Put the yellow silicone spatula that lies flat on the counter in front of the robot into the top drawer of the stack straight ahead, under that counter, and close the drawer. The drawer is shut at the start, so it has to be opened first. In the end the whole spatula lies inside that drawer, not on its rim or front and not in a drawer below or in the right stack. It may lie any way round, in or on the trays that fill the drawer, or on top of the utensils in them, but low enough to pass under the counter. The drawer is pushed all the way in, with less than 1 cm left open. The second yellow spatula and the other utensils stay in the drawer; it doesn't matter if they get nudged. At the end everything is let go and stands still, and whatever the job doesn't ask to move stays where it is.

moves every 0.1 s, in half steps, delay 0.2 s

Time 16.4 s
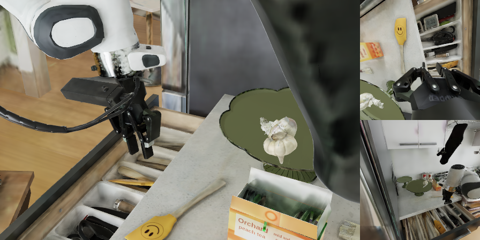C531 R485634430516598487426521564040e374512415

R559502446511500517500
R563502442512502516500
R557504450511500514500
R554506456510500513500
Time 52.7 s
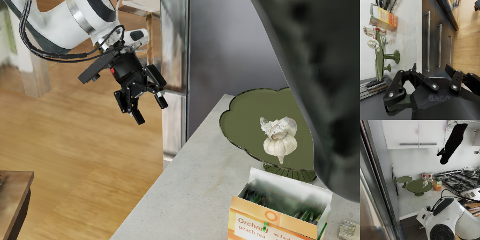C531 R488641478549570448436569533088e399521436

R500494497
R503498497
hold
hold
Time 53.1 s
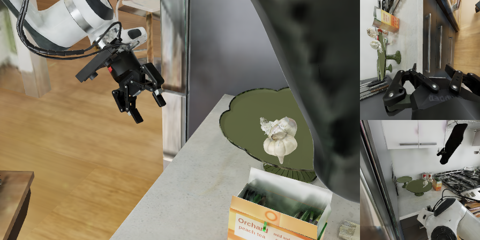C531 R487640478550569447436570532088e399521435

hold
hold
hold
hold
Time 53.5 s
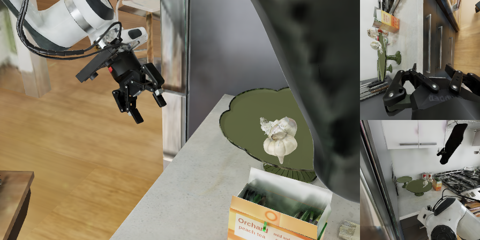C531 R488640477549569447437570532088e399521435

hold
hold
hold
hold
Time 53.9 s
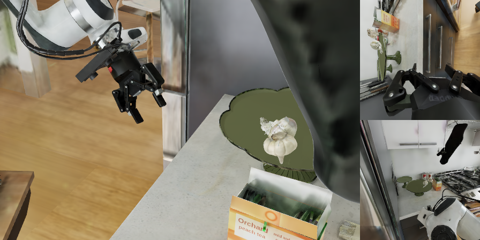C531 R487640477549569447437570532088e399521435

hold
hold
hold
hold
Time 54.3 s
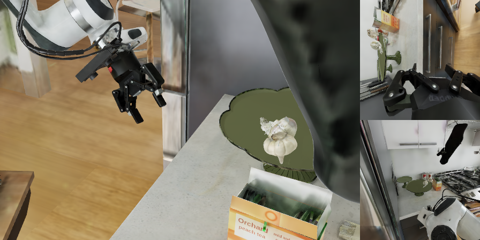C531 R487640477549569447437570533088e399521435

hold
hold
hold
hold
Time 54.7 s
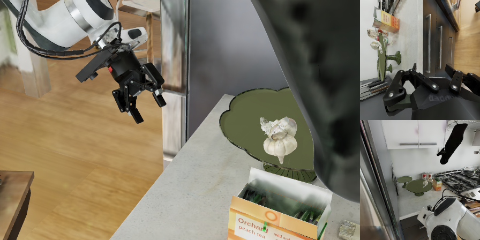C531 R487640477549569447437570533088e399521435

done
